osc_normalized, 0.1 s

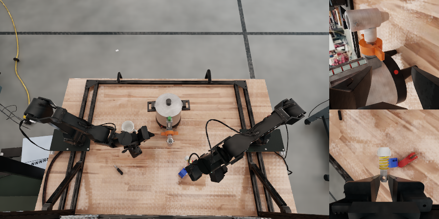R -159 -124 149, -7 47 -88, 55 -72 -43, 14. L -10 78 117, 29 -81 -51, -2 53 -85, 42. Camera -313 0 1017, 45 1 -89, 0 -100 -1

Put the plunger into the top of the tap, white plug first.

[0.026, 0.060, 0.075, 0.058, 0.103, -0.159, 1.00, 0.000, 0.000, 0.000, 0.000, 0.000, 0.000, -0.05]
